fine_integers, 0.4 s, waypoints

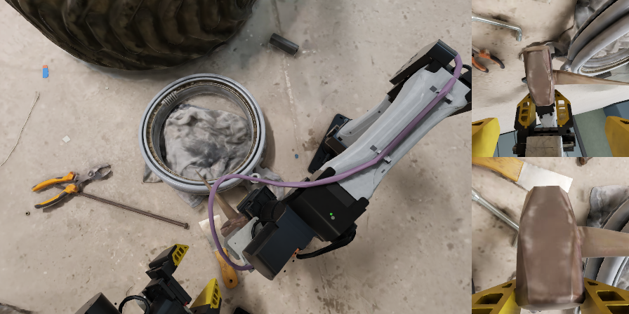R 117 -12 155, 29 20 -94, 93 -28 23, 40. L 166 121 221, -6 -69 -72, 90 -35 26, 78. Camera 158 -4 723, 10 -18 -98, -87 -50 0
11652,-1204,15532,24278,18733,5564,4023,16620,12109,22119,20986,12957,-5869,7768

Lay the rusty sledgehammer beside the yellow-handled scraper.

13038,1021,19029,24688,18360,8121,0,16620,12109,22119,21014,12945,-5856,7788
